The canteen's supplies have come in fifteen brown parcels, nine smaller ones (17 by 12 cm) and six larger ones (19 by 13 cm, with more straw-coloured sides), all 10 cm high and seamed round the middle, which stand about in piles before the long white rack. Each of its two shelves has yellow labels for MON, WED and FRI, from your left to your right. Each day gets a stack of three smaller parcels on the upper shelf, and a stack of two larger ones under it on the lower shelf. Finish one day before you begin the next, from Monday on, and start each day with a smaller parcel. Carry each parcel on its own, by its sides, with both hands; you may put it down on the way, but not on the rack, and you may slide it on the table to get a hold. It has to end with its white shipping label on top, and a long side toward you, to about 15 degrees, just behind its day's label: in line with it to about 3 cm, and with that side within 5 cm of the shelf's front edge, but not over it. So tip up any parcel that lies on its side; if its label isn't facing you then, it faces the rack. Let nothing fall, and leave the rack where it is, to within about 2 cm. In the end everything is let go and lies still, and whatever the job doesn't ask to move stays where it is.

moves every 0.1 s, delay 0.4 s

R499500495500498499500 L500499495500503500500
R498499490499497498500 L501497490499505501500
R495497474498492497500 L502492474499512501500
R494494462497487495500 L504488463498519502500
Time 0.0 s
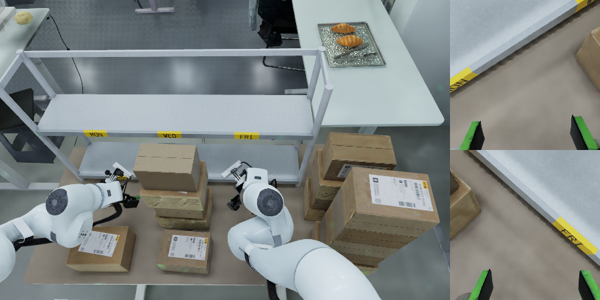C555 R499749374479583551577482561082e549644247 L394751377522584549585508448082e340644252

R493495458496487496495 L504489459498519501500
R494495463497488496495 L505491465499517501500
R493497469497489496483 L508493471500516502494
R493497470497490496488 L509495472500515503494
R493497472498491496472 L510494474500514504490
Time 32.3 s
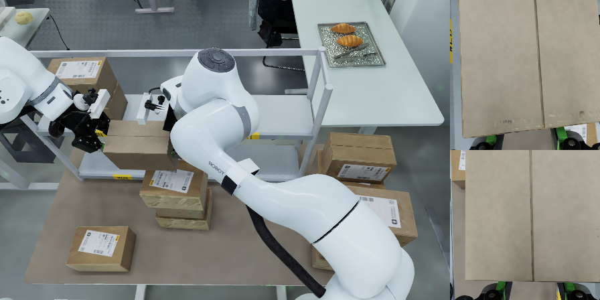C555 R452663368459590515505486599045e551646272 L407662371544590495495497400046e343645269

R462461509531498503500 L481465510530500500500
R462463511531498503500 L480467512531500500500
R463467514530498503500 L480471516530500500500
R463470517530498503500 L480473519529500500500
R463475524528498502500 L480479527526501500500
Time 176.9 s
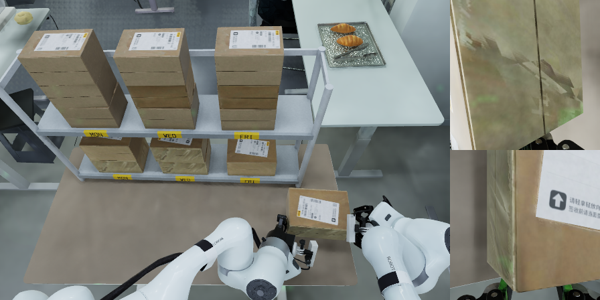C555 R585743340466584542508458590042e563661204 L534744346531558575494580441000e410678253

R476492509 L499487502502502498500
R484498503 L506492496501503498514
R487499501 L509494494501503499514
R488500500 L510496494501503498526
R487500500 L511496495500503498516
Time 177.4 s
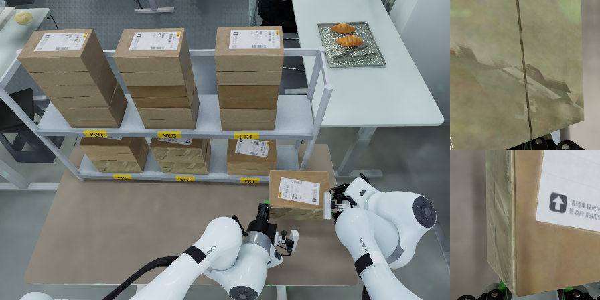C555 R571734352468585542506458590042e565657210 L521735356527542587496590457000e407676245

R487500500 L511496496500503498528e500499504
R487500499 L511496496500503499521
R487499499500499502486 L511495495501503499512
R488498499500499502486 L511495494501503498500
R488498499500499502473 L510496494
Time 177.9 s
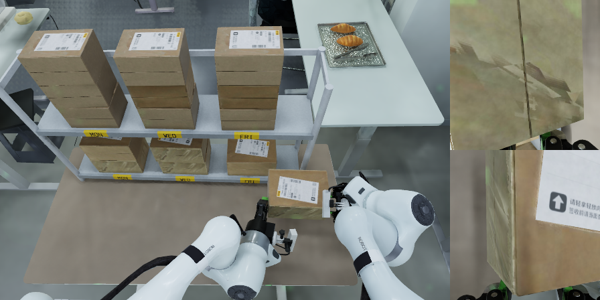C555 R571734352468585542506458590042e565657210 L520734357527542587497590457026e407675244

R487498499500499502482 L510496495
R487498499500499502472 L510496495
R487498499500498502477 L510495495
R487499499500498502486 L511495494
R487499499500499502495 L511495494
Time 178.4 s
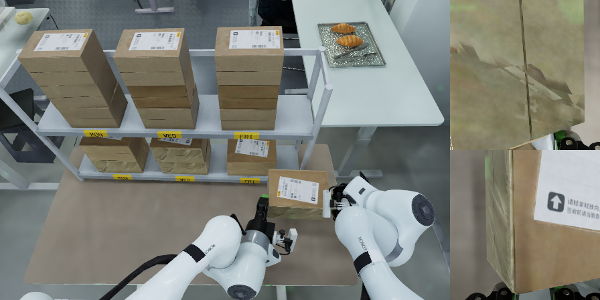C555 R571734352468585542506458590025e565657210 L520734357527542587497590458043e407675245

R487499499 L510495495
R487499499 L510496495
R487499499 L510496495
R487499499 L510496495
R487499499 L510496495
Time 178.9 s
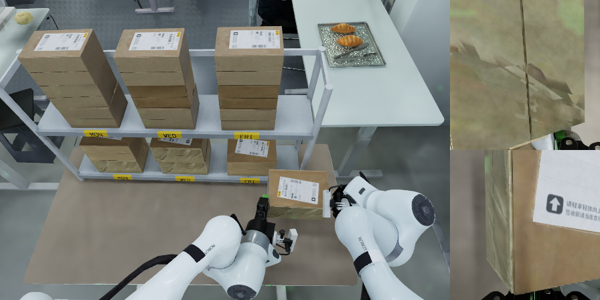C555 R571734352468585542506458590000e565657210 L520734357527542587497590458043e406675245

R487499499 L510496495
R487499499 L510496495
R487499499 L510496495
R487499499 L510496495
R487499499 L510496495
R487499499 L510496495
R483497502 L506493498500502499500
R478494505 L501491500
R467490511503498500500 L490486506500501499500
R460488515506498500500 L483484508500501499500
R458489515511500500500 L480484508501501500500
R460491512513500500500 L483486506
R461492512516500500500 L484489507500502499500
R460493515517500500500 L483491510
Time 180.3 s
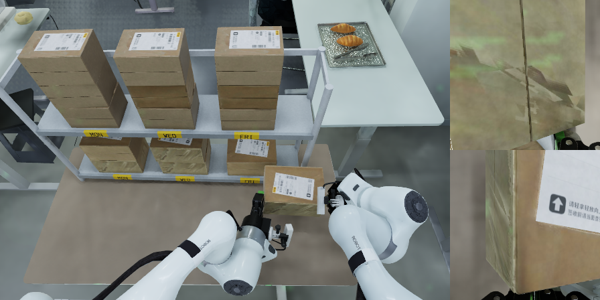C555 R566731356469584544505455589000e565657211 L515732361525542587497590457043e405672246

R462495518518500500500 L485491513
R465497518516500499500 L488492514501503499500
R469499523514500499500 L492494517501503498500
R471499527513500499500 L493495521500503498500
R472500532511500499500 L495496528500504498500
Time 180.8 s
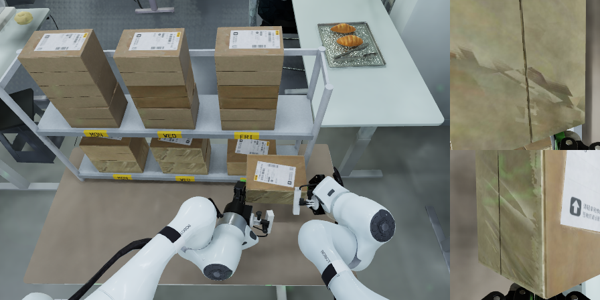C555 R550726366474568569505430571000e569657213 L499727371523542588497590457043e399666247

R474499536510501499500 L496496531500504498500
R476501545507502499500 L497498540500505497500
R476503551504502499500 L497500547500506497500
R478504549 L499502545500506497500
R482504541501500499500 L503503538501505498500
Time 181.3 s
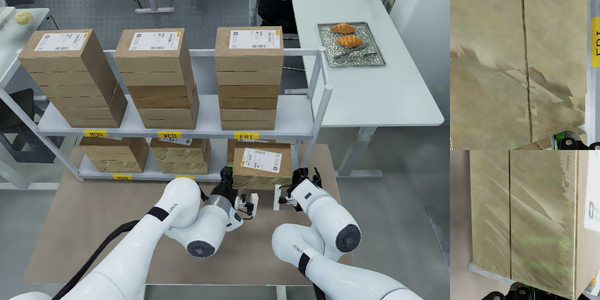C555 R542725380479553582503416555000e572651232 L491726384524542588497590457043e399666253

R487505527 L508503522501503498500
R488505520500500500500 L508504515500503498500
R488505512 L508503508500503498500
R488505508 L508502505500503498500
R490505503 L509503500
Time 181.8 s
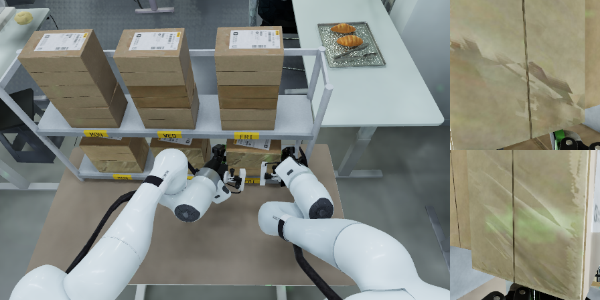C555 R537728403484549585503414550000e564646261 L486728407529541586496591458043e403672268

R490504501e488500506 L510502498
R490502499e490500503 L509499497
R490502499 L509498496
R494501498 L505497495
R498501498 L500497495
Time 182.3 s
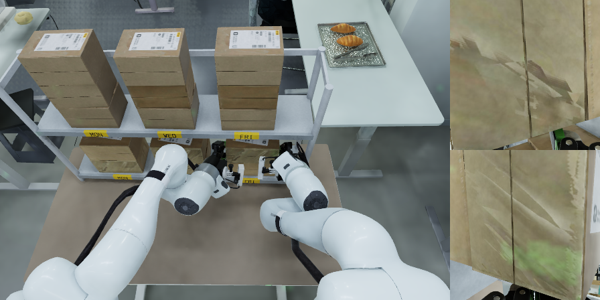C555 R536730409485550586503414550000e558646269 L485732412531541586497590457043e405676273

R502501497 L496498496
R505501497 L493499498
R507501498 L492499499
R507500499 L492500499
R503500499 L495500498
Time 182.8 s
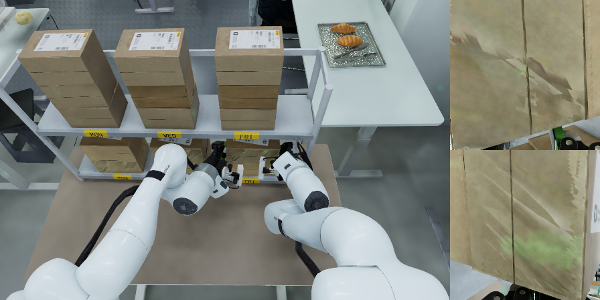C555 R537731409484549586502414550000e556646269 L485732412532541585497590458043e406676273

L498500498
hold
hold
hold
hold
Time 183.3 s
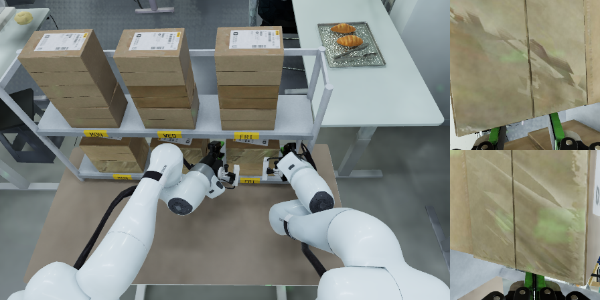C555 R539731408484549585502414550000e558646269 L482731412533541585497591458043e406676272

hold
hold
hold
hold
R501500497 L499499497
R502499494 L497498495499499501500
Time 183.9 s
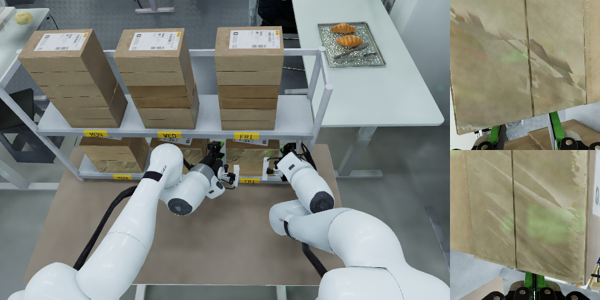C555 R539731408484550585503414551000e559646268 L482731412533541585497591458043e406675271

R506498487499501499500 L494496489498499501500
R508497482498501498500 L491493485497498500500
R510494473497500497500 L488490476496497500500
R511492467497499497500 L486487470495497501500
R508489466497499498500 L489482467495497499500
R504488470 L491481469495497498500
R500487479499499499514 L496484475496497498500
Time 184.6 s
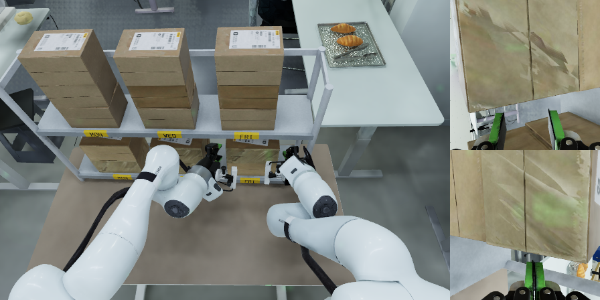C555 R542730401485552584501415553000e563646259 L479729406531544584498589454043e399668268

R500487484500499500505 L499485479497497498500
R500486489500500501515 L499485486498498498508
R500486490501500500507 L499486488499499498508
R500487492501500500527 L499486491499500499513
R501487493501501501518 L500487492500500499507
